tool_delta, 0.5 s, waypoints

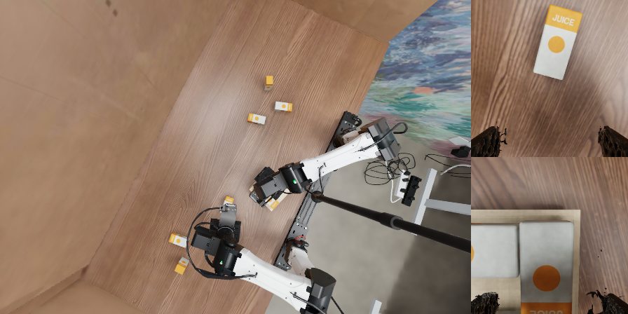R 122 851 -58, -21 96 -19, -72 -1 70, 61. L -39 816 -199, -5 99 15, 99 7 -11, 60. Camera 964, 0 100 7, 100 0 0

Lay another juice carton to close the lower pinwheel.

R471547469492502518501 L505506521500495509501
